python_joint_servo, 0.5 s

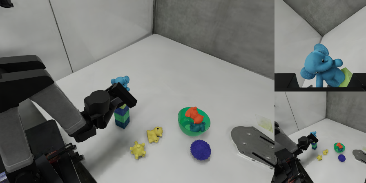R joints -10 103 25 72 -38 42, 392 59 240, 88 47 -8, 28 -64 -71, 30. Camera 93 -361 718, 53 50 -69, 68 -73 0
arm.servo_j([-0.179, 1.799, 0.441, 1.254, -0.666, 0.732])
arm.gripper.move(0.030)

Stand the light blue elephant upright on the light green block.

arm.servo_j([-0.206, 1.764, 0.405, 1.250, -0.694, 0.728])
arm.gripper.move(0.028)
